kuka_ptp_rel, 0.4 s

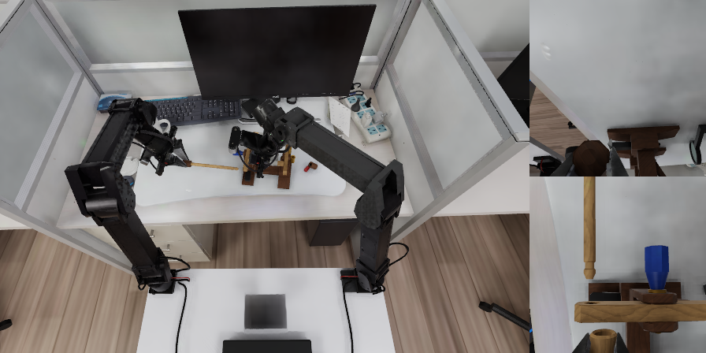R joints 41 108 101 -55 -16 -39, 318 37 133, 12 50 -86, 99 -13 7, 16. L joints 6 103 91 -80 27 -77, 332 248 100, -5 -47 -88, 99 -11 1, 20. Camera -140 -10 833, 50 1 -87, 0 -100 -1

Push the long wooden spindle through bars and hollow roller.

R: GRIP(0.9)
L: PTP_REL {A1 -1.06, A2 -0.07, A3 0.73, A4 -0.22, A5 0.05, A6 -1.22}
L: GRIP(6.8)
